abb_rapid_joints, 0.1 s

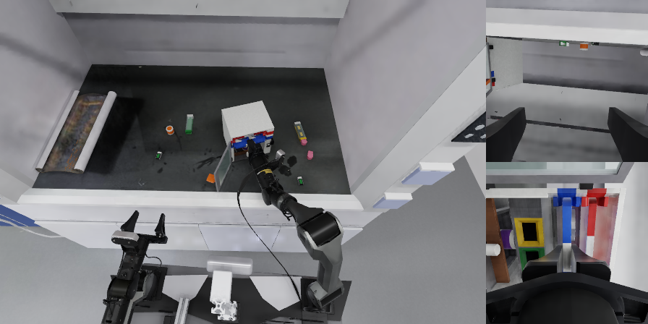R joints 33 111 -60 12 -46 83, 482 -40 118, 92 39 -1, 1 0 100, 9. L joints -4 0 3 -1 8 -3, 187 283 90, 99 -8 -7, 7 100 -7, 86. Camera -86 -37 940, 51 2 -86, 6 -100 1
T_ROB_R: MoveAbsJ [32.6,111.3,-59.5,12.3,-45.9,82.6], vmax, fine, tool0;
T_ROB_R: g_MoveTo 8.9;
T_ROB_L: MoveAbsJ [-3.5,-0.3,2.7,-0.9,7.7,-3.1], vmax, fine, tool0;
T_ROB_L: g_MoveTo 85.8;

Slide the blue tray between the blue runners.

T_ROB_R: MoveAbsJ [32.4,111.6,-61.4,12.2,-45.4,82.3], vmax, fine, tool0;
T_ROB_R: g_MoveTo 0.0;
